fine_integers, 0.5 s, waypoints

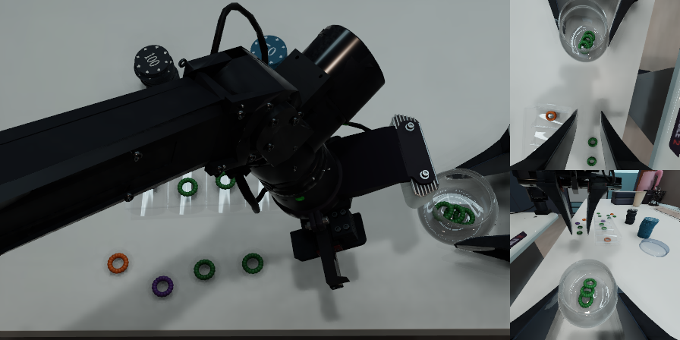R 291 -156 26, 1 94 -35, 100 -1 0, 74. L 267 -31 58, 2 -31 -95, -99 -15 3, 34. Camera 5 3 685, 45 6 -89, 0 -100 -7
29134,-15574,2558,-14713,-14642,-10236,7360,26674,-3068,5834,21975,-18832,3255,3404

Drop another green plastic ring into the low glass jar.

29129,-15591,2514,-14735,-14668,-10212,3270,25267,4004,4293,24633,-19357,27,3434
